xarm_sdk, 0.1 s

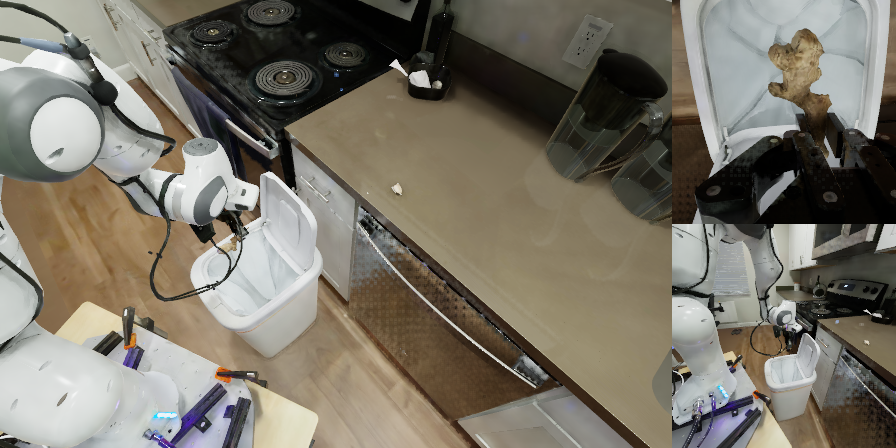R 453 61 -161, -1 0 -100, 47 88 0, 21. Camera 81 -402 679, 51 22 -83, 39 -92 0
arm.set_servo_cartesian([453.3, 60.9, -161.2, -179.8, -0.8, 152.0])
arm.set_gripper_position(200)

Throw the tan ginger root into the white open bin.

arm.set_servo_cartesian([469.6, 64.8, -164.0, -179.8, 0.0, 152.3])
arm.set_gripper_position(2)
